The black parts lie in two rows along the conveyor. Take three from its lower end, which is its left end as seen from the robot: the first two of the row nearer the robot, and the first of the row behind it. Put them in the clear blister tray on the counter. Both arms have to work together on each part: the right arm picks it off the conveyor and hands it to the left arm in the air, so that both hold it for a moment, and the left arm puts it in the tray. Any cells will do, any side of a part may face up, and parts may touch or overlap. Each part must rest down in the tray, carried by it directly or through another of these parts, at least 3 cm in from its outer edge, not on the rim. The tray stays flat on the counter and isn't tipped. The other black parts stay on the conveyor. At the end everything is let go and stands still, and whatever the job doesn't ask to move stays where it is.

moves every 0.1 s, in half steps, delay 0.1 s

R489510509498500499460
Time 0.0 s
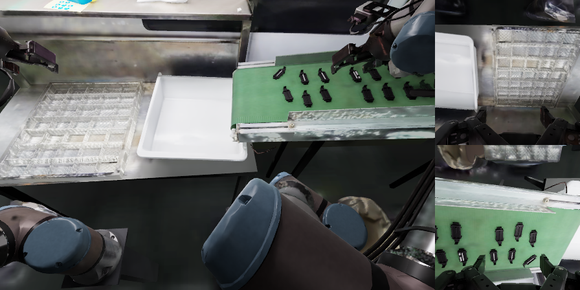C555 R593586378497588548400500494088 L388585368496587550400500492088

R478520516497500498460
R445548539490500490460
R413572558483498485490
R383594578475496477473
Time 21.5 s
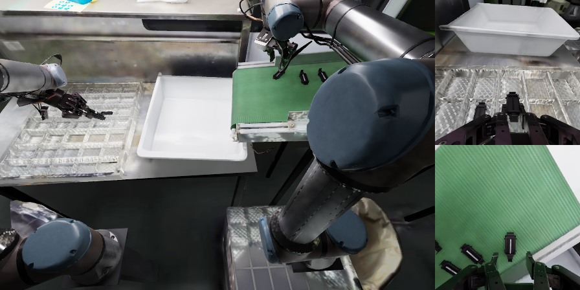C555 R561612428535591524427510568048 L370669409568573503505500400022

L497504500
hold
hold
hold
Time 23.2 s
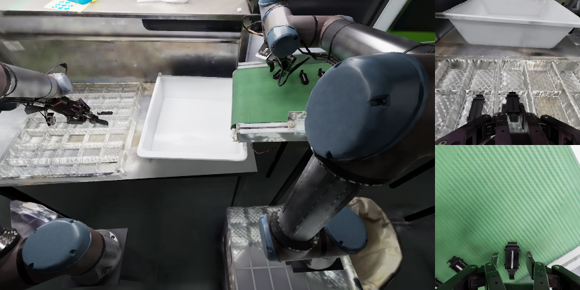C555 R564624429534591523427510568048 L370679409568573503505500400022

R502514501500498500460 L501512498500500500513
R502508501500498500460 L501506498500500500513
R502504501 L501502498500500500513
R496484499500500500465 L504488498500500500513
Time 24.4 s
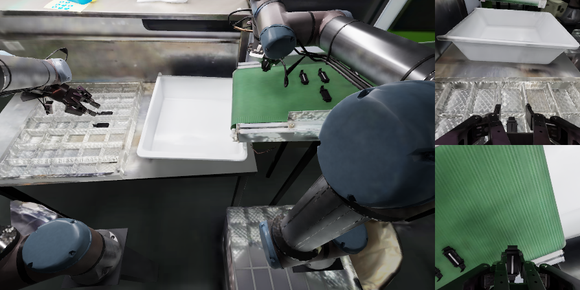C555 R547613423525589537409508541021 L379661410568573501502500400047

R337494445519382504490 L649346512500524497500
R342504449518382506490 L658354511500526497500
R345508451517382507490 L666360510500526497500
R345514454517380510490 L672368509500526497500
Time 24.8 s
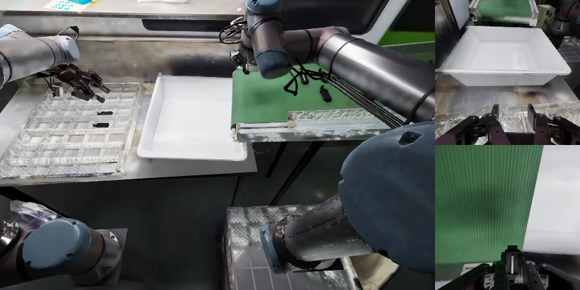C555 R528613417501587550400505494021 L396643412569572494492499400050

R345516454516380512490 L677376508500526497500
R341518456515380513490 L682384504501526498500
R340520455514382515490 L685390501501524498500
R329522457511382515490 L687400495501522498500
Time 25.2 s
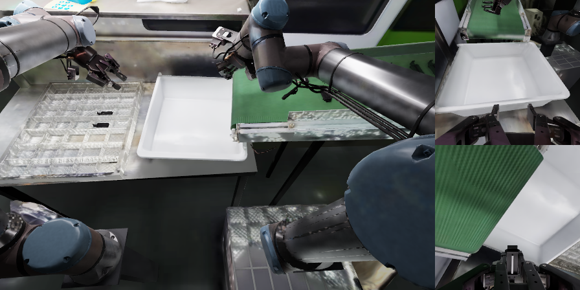C555 R509615412472583548415503447021 L417628413568572486481499402050

R319526457508382516490 L687408491500520497500
R319526462505396516490 L671426486500516497500
R323522468504408515490 L653440483500512497500
R356516477502434511490 L619456483501508498500
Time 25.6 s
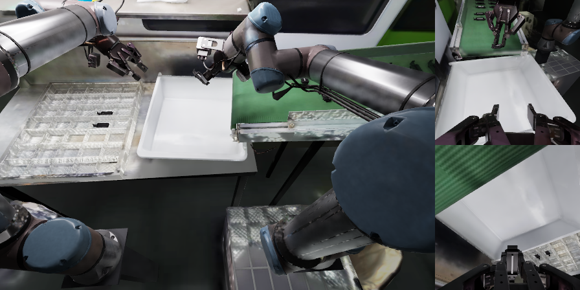C555 R488618407448579531449501414021 L439618412568571481473499404050

R386512484501458508490 L591468484
R424506489502476504490 L558480488
R453502493500488503490 L534488490
R475500497 L519492494
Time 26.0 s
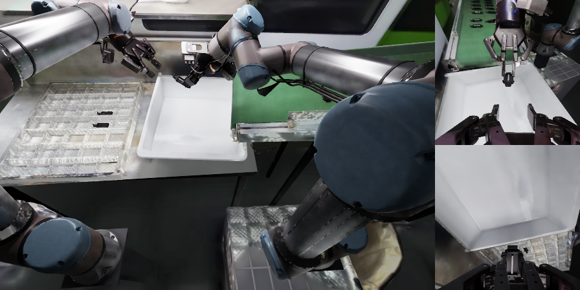C555 R474620404439577520469500405021 L451614411567571479470500404050

R487498498 L510494497
R493498500 L504494498
R496496499 L501496498
R497496500
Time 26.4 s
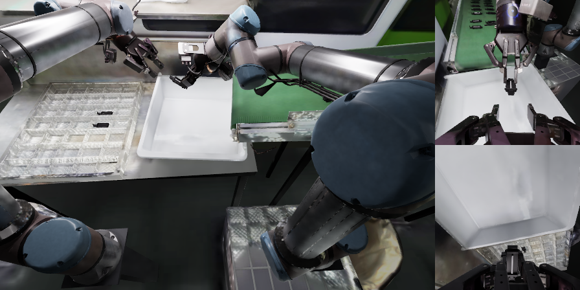C555 R471621404439577519471500404021 L453614410567571479470500405050

hold
hold
hold
hold
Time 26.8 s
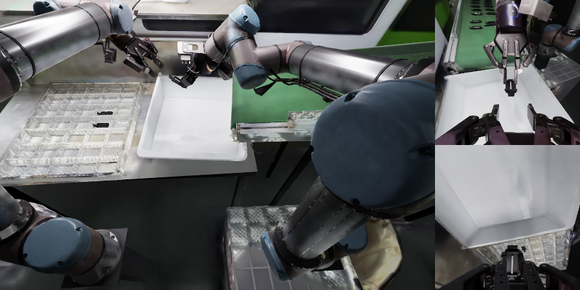C555 R471620404438576519471500404021 L452613410567571479470500404050

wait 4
L518506496
L535512493
L559520486
L576524481
L577524479
L571522480
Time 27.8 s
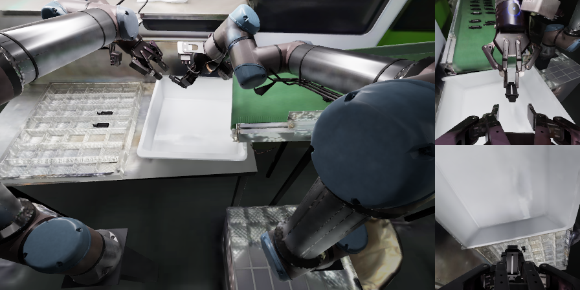C555 R471620404438577518471500404021 L458615409567571479470500405050

L556516484500500500460
L541512488500500500460
L526506492500500500460
L516504495
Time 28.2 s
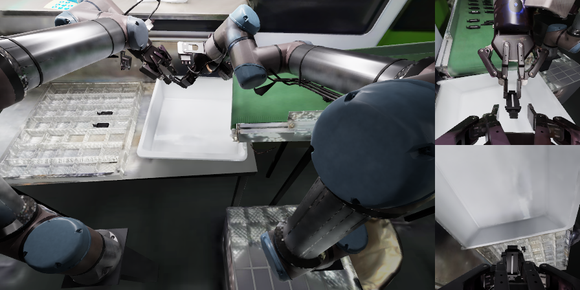C555 R471620404438577518471500404021 L465618407567571479470500405045

L510500497500500500460
L506500499500500500476
L504498498500500500478
L504498498500500500478
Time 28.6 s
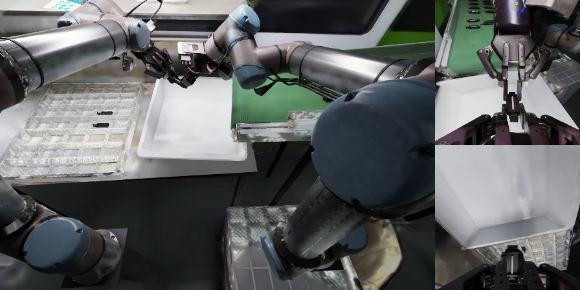C555 R471620404439577519471500404021 L466618406567571479471500404022

L504498498500500500478
L504498498
L504498498
L504498498
L504498498
L504500498
L504500498
R498500499500500500529 L504500498
R498498499500500500529 L504498498
R498498499500500500529 L504498498
R500498500500500500529
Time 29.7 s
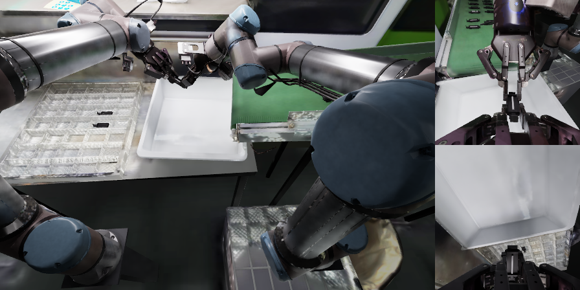C555 R471621404439577519471500404024 L466618406567571479471500404022

R507490498500500500523 L485500497
R514482495500500500507 L468502494500498500490
R539460491 L419512486500494500490
R563440489 L378520478500492500490
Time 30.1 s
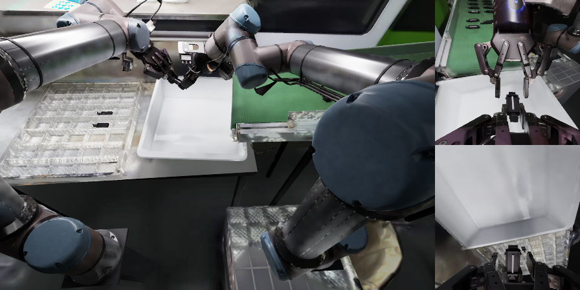C555 R472620404439577519471500404050 L465618406567571479471500404022

R591424484 L338536471500488500490
R610416481 L310548465502484501490
R612420482 L295560462502480501490
R608430485 L287570459500478503490
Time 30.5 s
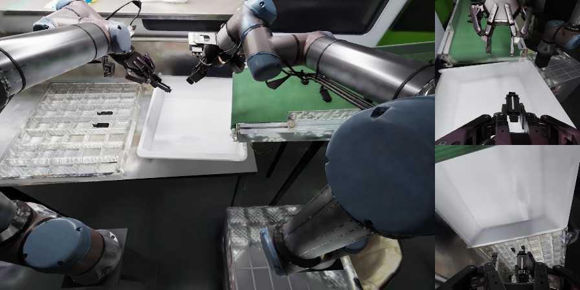C555 R481611402439577519471500404050 L448622403568571482475500403022

R585448488 L287580459500476503490
R566460491 L287588459500476503490
R542474496 L290596458500476503490
R526484499 L292602460500476503490
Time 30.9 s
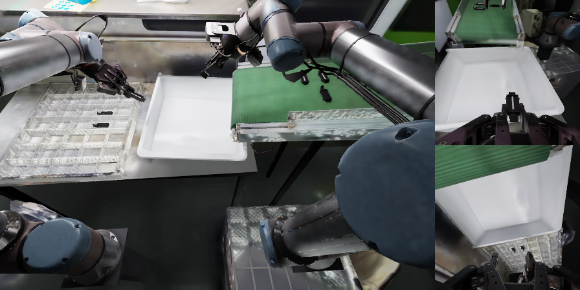C555 R492605401439577519471500404050 L422631398569572489485500401022

R513492499 L295614462500476503490
R507496500 L299622463500476503490
R503498500 L308632464500478503490
L316640467500478503490
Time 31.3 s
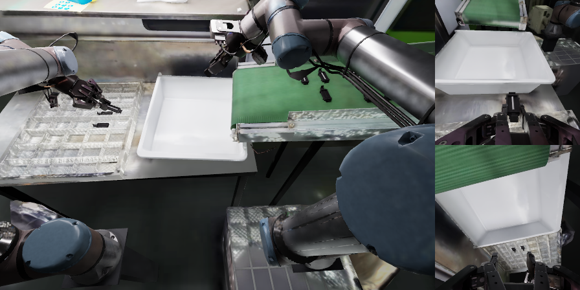C555 R495603400439577519471500404050 L398644394569572496495500400022

L340638472499482502490
L363634477499486502490
L399612483500490500490
L429590488500492500490
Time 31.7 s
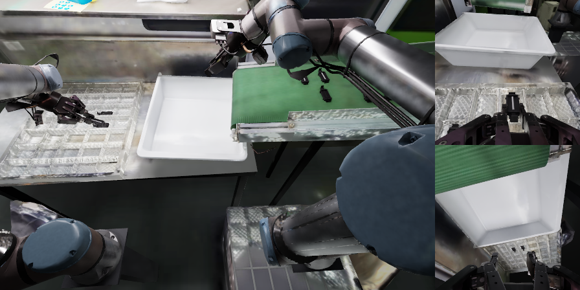C555 R495603400439577519471500404050 L378660391568573502503500400022

L456560493
L474538496
L487522498
L493512500
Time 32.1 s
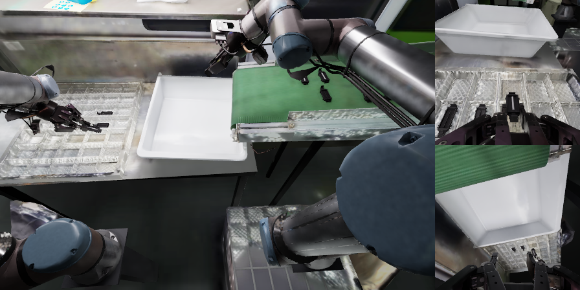C555 R495603400439577519471500404050 L372668390568573503505500400022

L496508499
L498504499
hold
hold
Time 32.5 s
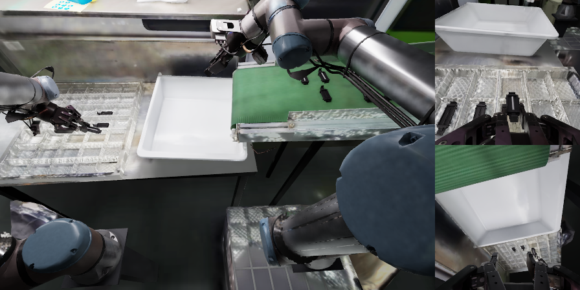C555 R495603400439577519471500404050 L371669390568573504506500400022

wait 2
L502514501
L502528501
L502546501
L502560501
L502558501
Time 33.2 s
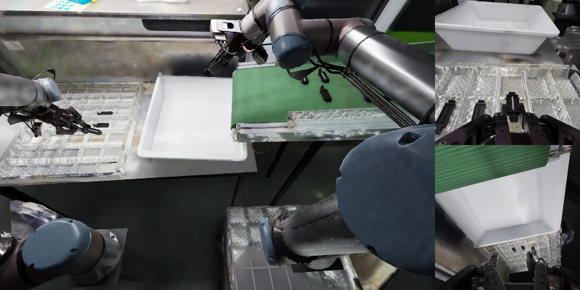C555 R495603400439577519471500404050 L371672390568573504505500400022

L502554501
L502542501
L500530500
L500518500500500500514
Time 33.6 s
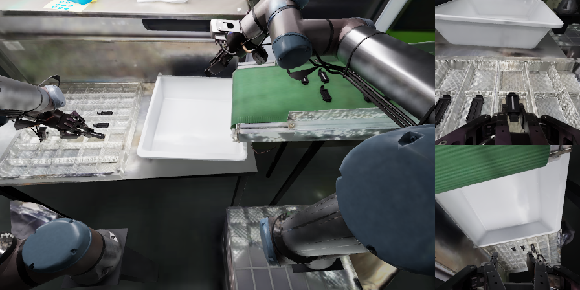C555 R495603400439577519471500404050 L371678390568573504505500400022

L500510500500500500513
L500504500500500500513
L500502500500500500513
L500502500500500500513
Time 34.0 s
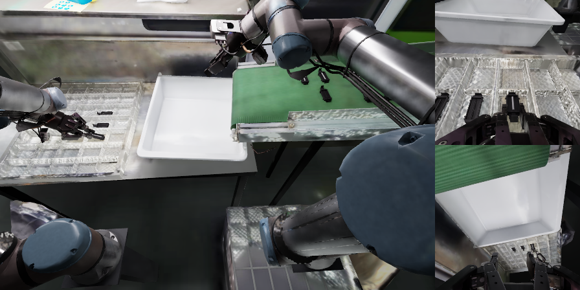C555 R495603400439577519471500404050 L371680390568573504505500400029

hold
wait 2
L500488500
L500478500
L493448500
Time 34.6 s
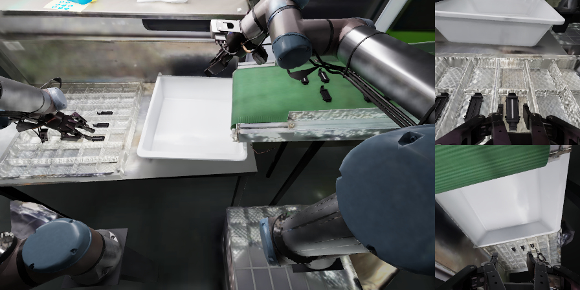C555 R495603400439577519471500404050 L371680390568573503505500400035

L484418501
L463396500
L446382500
L435390497
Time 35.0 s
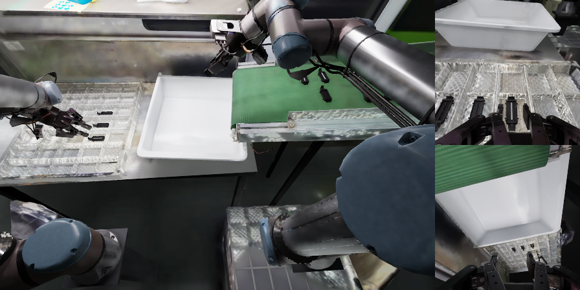C555 R495603400439577519471500404050 L369673390568573503505500400035

L431402497
L441426496
L452444497
L468464499
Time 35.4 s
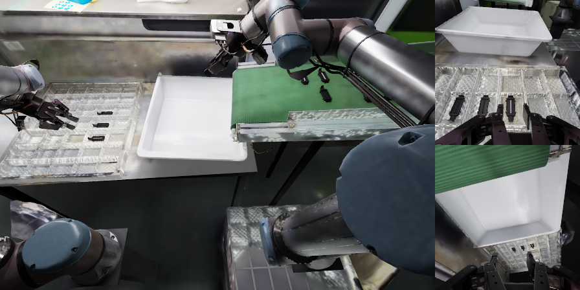C555 R495603400439577519471500404050 L362662389568573503505500400035

L480476500
L490486500
L494490501
L497494500
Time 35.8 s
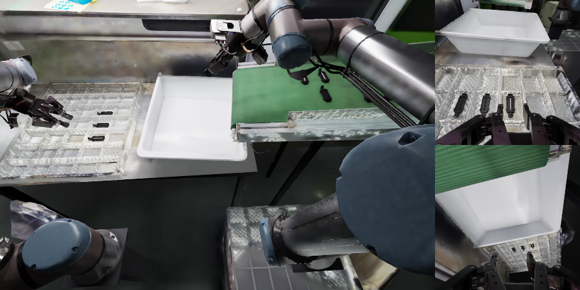C555 R495603400439577519471500404050 L359659389568573503505500400035

L497494500
L499496502
hold
hold
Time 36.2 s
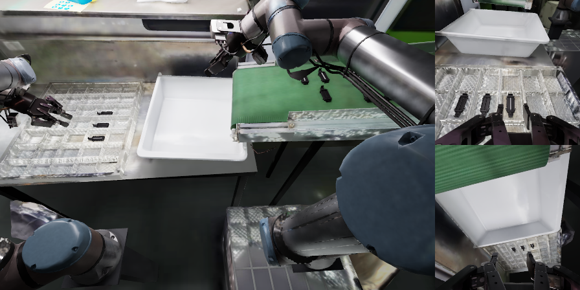C555 R495603400439577519471500404050 L359658389568573503505500400035

hold
hold
hold
hold
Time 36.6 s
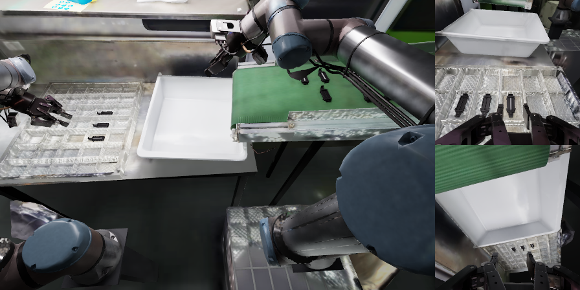C555 R495603400439577519471500404050 L358658389568573504505500400035

hold
hold
hold
hold
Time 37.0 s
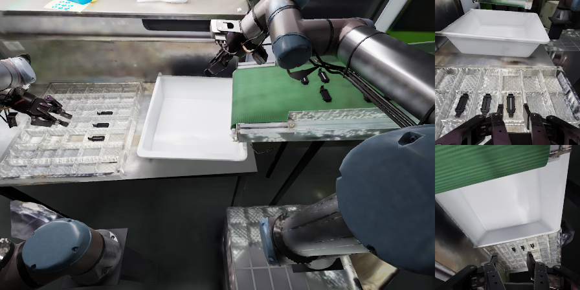C555 R495603400439577519471500404050 L358658389568573504505500400035

hold
hold
hold
hold
